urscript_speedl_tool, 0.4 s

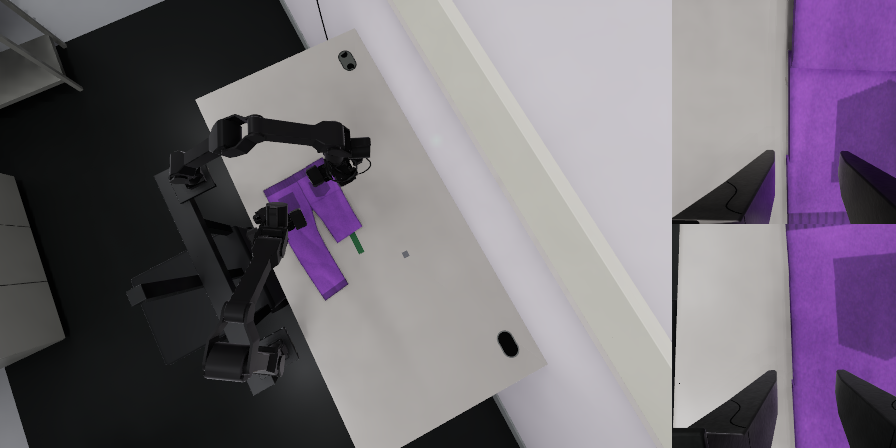R -205 806 104, -23 89 40, 90 4 43, 31. L -5 801 276, 1 100 -9, -87 -3 -49, 33. Camera 879, 0 99 12, 100 0 0

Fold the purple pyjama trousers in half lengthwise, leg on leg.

speedl(in_tool([0.016, -0.004, 0.017, -0.01, -0.01, -0.10]), a=5) # right
rq_move(153) # right
speedl(in_tool([0.000, 0.000, 0.000, 0.00, 0.00, 0.00]), a=5) # left
rq_move(149) # left
